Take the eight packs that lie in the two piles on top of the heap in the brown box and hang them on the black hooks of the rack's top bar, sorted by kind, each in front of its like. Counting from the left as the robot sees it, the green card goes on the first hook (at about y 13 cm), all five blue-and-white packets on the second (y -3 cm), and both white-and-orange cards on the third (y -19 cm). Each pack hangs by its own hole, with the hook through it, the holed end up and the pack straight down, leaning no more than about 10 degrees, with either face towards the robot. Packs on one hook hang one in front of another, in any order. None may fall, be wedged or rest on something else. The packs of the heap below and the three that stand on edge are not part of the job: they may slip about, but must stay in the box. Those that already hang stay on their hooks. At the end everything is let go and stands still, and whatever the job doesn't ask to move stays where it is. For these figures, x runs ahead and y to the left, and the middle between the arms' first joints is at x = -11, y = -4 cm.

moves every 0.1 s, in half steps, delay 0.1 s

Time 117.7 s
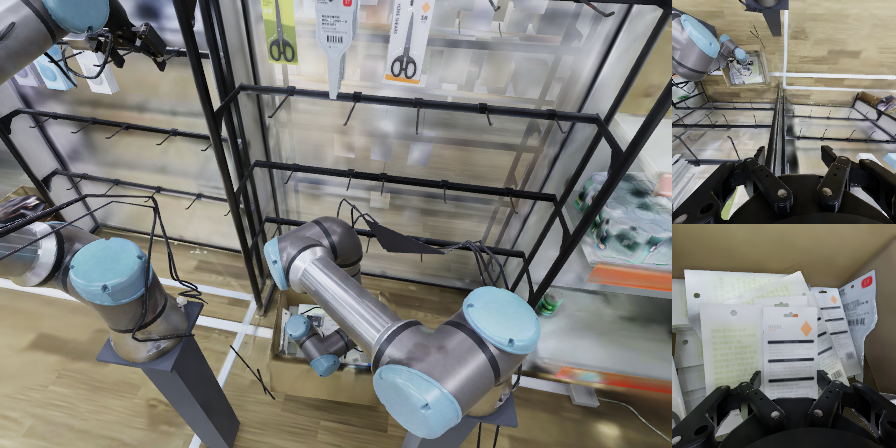C544 R495824417530593521594476475088 L399577453506588547401499515087

R522500501
R526498500
R530496497
R532496497
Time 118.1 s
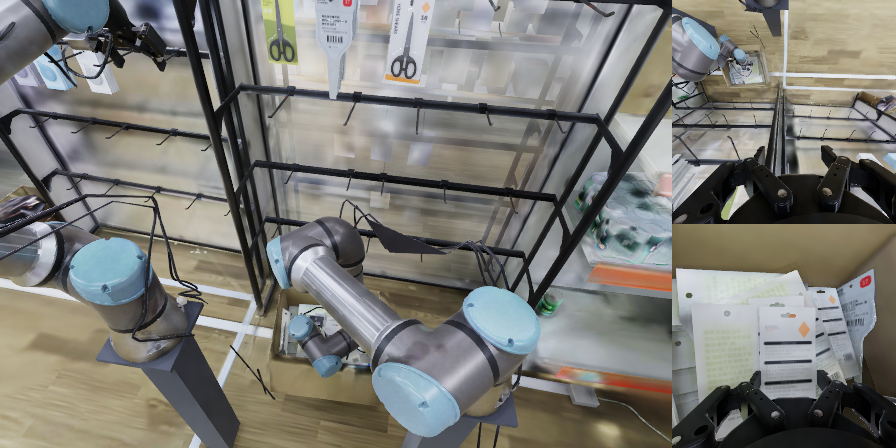C544 R497824417530593521594476475088 L399577453506588547401499515087

R532496497
R519486495
R507474493
R476468504503498504500
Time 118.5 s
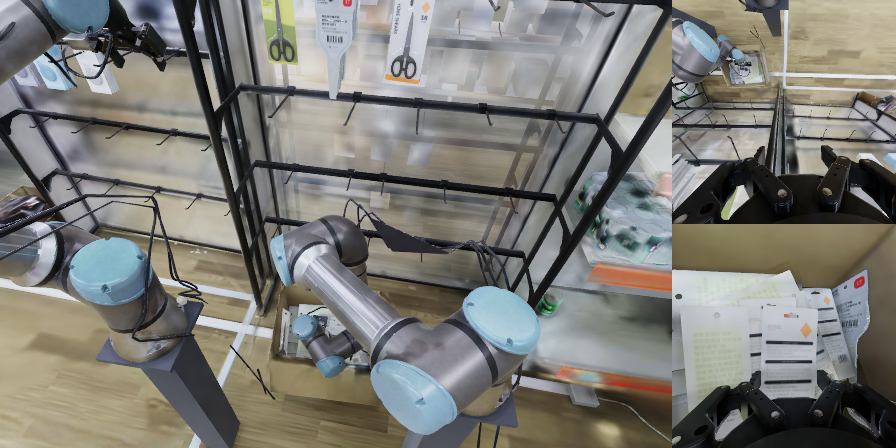C544 R500824416530593521594475475088 L399577453506588547401499515087

R446462518505496505500
R418472533507494509500
R399484544510492511500
R389494553510492513500
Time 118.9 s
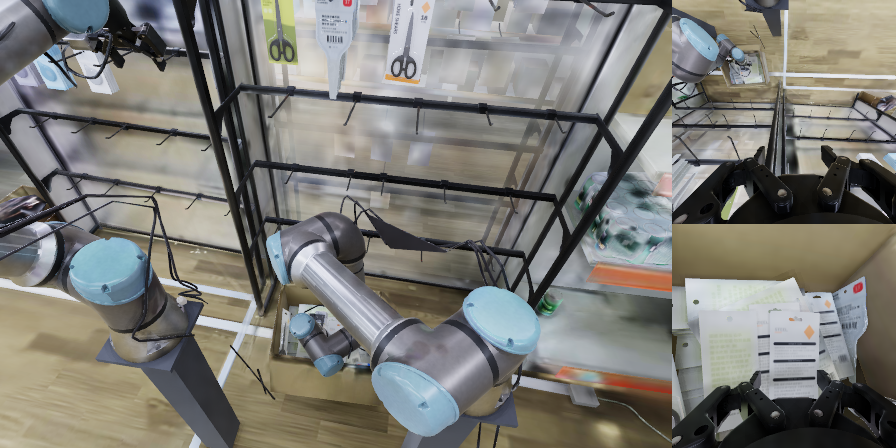C544 R494820418527593523595478477088 L399577453506588547401499515087

R382500559510490513500
R391502555510492513500
R402504549508492511500
R432502533505496507500
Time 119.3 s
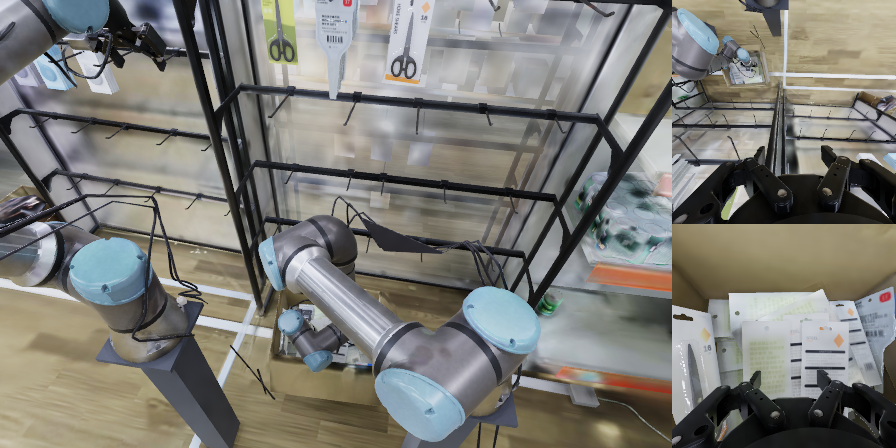C544 R480820425521594528597484479088 L399577453506588547401499515087

R458504519503496506500
R477502510
R488502504
R494502501
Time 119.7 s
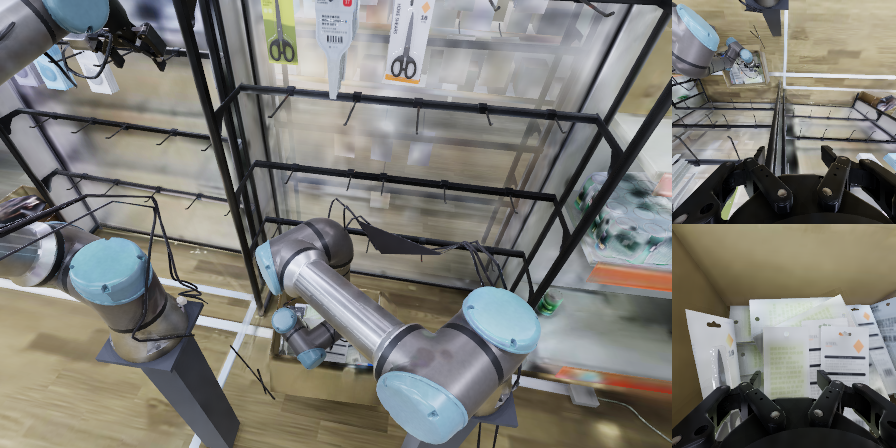C544 R475820428519594530597487480088 L399577453506588547401499515087

hold
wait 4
R505512503500502498500
R507524505497502496500
R509530507
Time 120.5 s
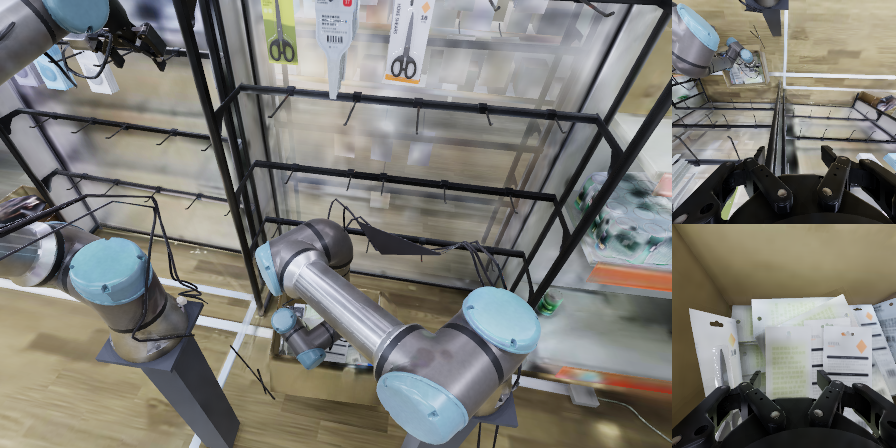C544 R475821428519594530597487481088 L399577453506588547401499515087

R509532509
R513528508
R515522506
R513518506
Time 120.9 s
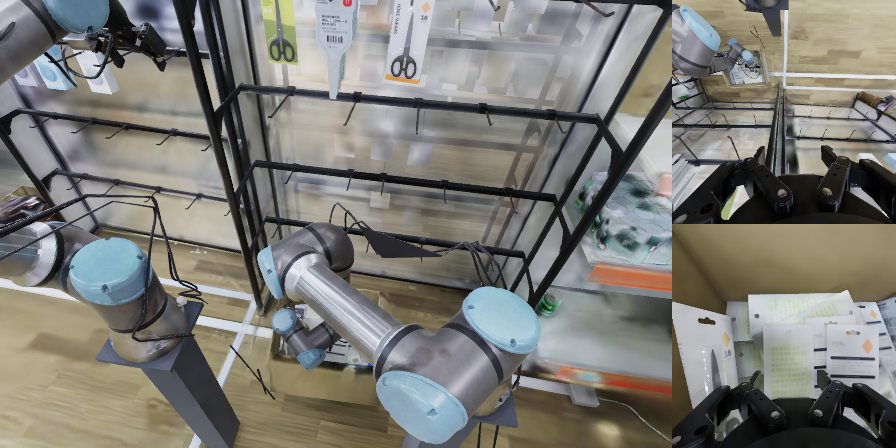C544 R476825428520594529597486480088 L399577453506588547401499515087

R511514506
R509514505
R507512505
R507510505
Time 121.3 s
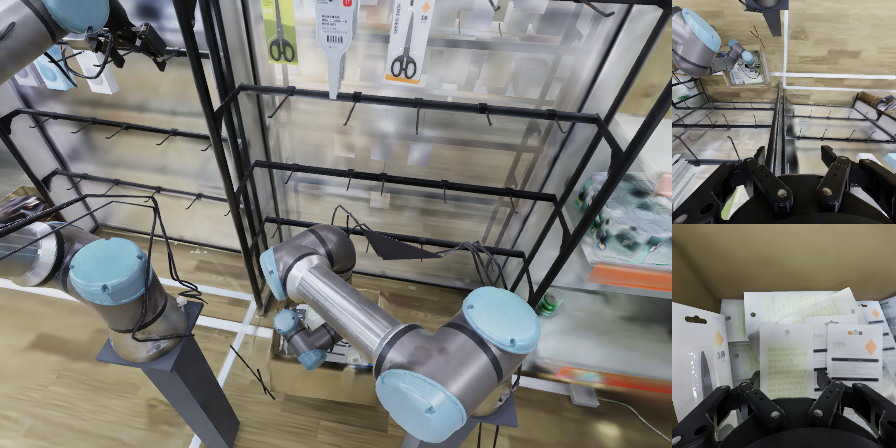C544 R477827429520594529597485480088 L399577453506588547401499515087

R505506503
R503504504500500500488
R502502502500500500488
R502500502500500500488
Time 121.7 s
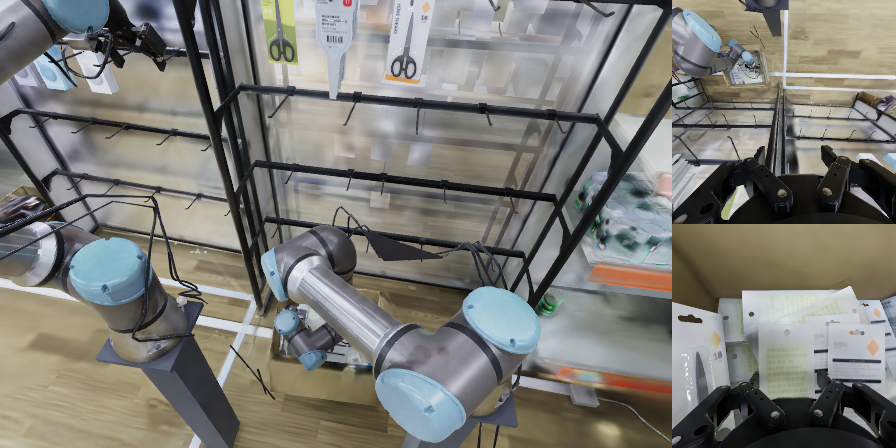C544 R477828429520594529597485480088 L399577453506588547401499515087

hold
R502494498500500500494
R502494498500500500494
R502494498500500500494
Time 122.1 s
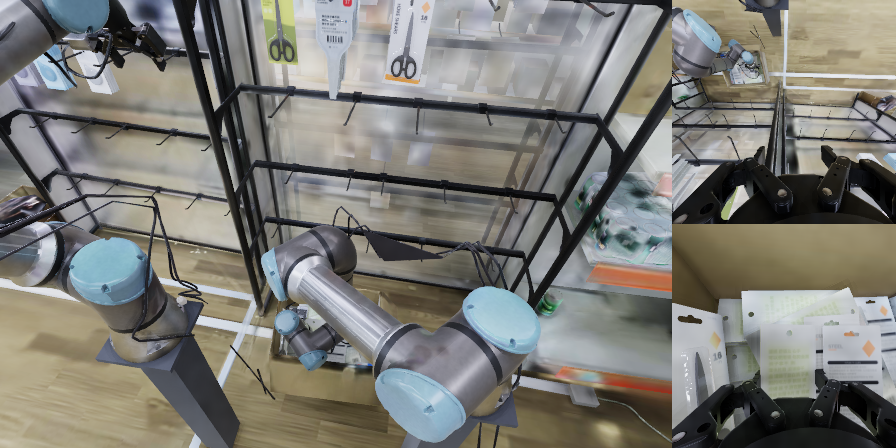C544 R478827429520594529597485481082 L399577453506588547401499515087

R500496500
R498496502
R496496503
R497496505
R496480503504500499490
R496464501506500499490
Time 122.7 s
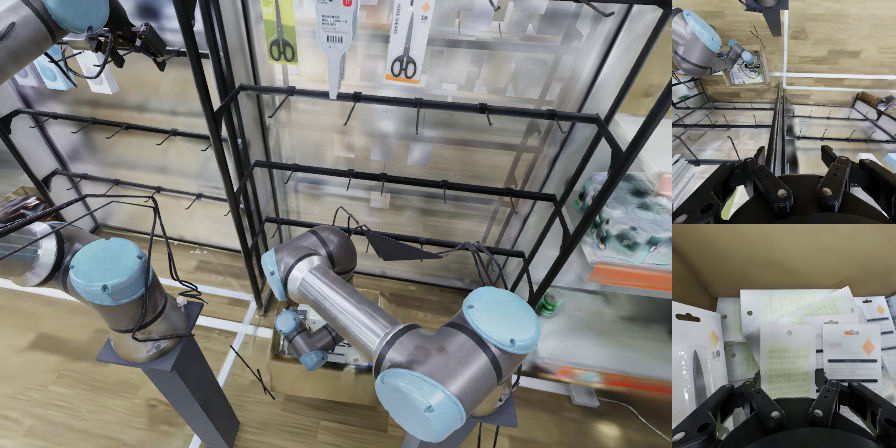C544 R478827429520594529597485481082 L399577453506588547401499515087

R496442499510500498490
R495424497514500498490
R498396502512500498490
R499374508510500498490
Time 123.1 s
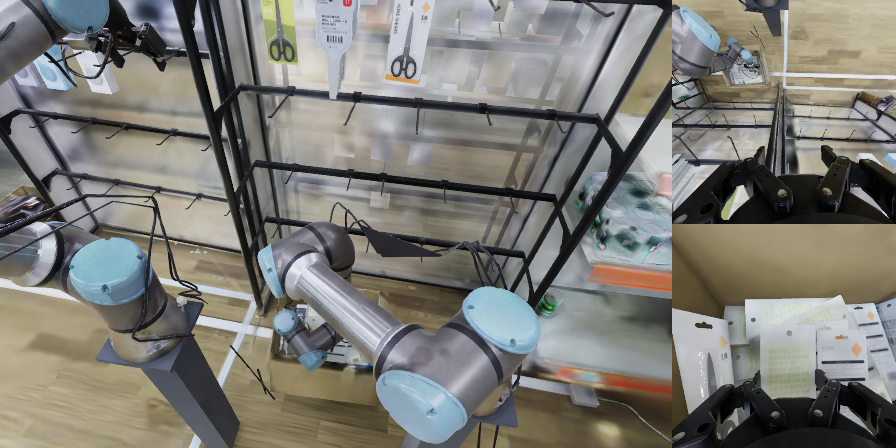C544 R477820429521592533597486480082 L399577453506588547401499515087

R503342518508500499490
R506316523506500501490
R506312525
R508312527
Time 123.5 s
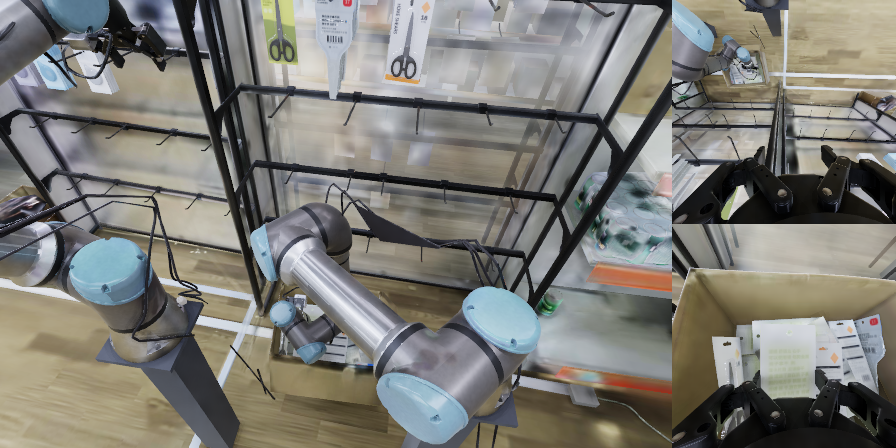C544 R477801431521591536597486480082 L399577453506588547401499515087

R508344523
R507374517
R504416512
R503450506
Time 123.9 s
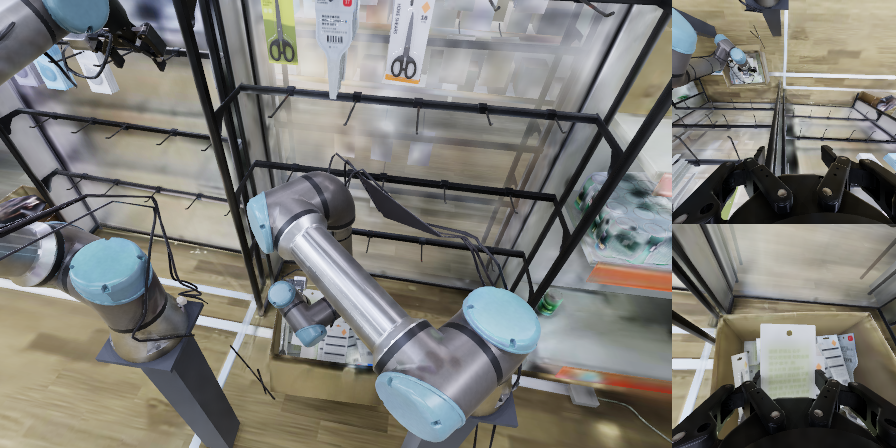C544 R478782434520591536597487479082 L399577453506588547401499515087

R503474504
R502488502
R502496500
hold
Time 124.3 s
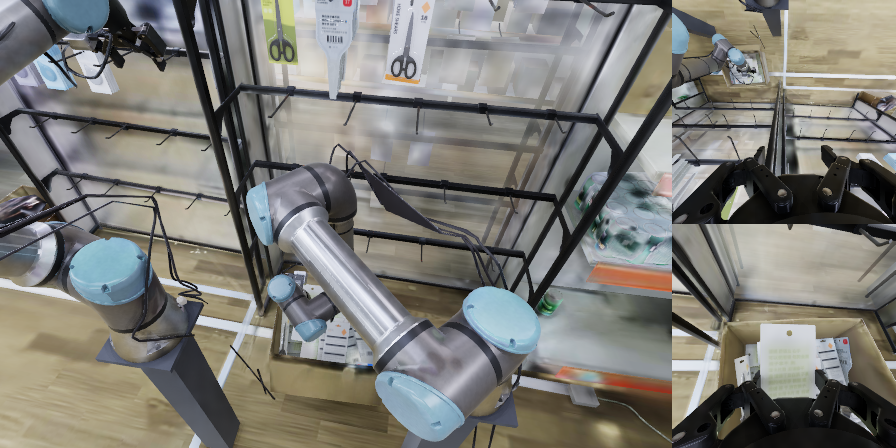C544 R478779434520591536597487479082 L399577453506588547401499515087

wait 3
R498482500504500499490
R496464499
R492418499510498498490
R486376498514498500490
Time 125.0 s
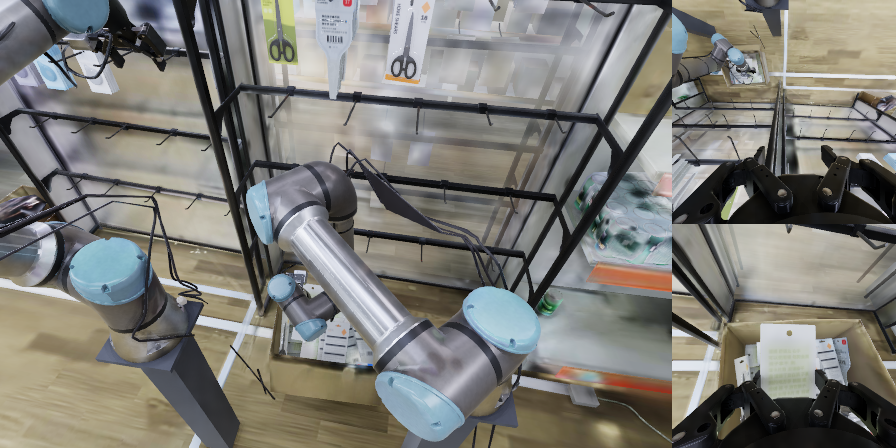C544 R478777434520591537597487479082 L399577453506588547401499515087

R483334496518496499490
R481302495522496499490
R479282495522496497490
R479272495524496496490
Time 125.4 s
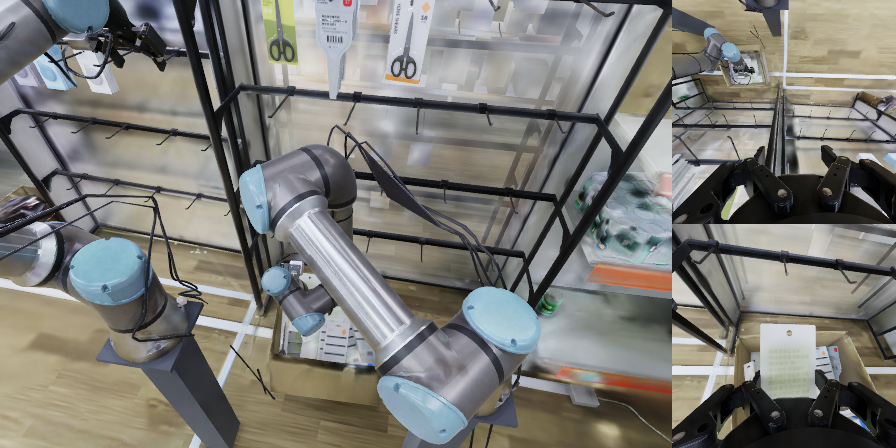C544 R476756434520587544597488480082 L399577453506588547401499515087

R479266493524496496490
R479264493524496496490
R478262491524496496490
R478262491526498498490
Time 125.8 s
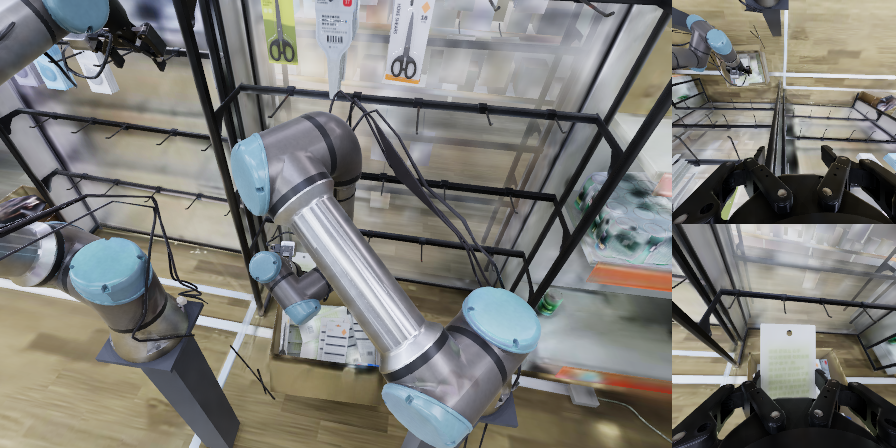C544 R474728434521582553597488480082 L399577453506588547401499515087

R478262491526498498490
R480262491526498498490
R479262493524496496490
R479262495524496496490
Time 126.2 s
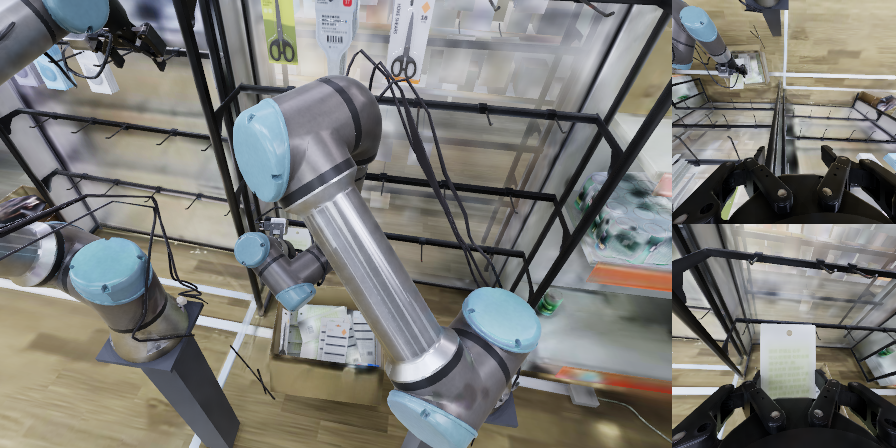C544 R471700433521576561597489480082 L399577453506588547401499515087

R480262499524496496490
R480262503524496496490
R479264509526496496490
R478264515526496496490
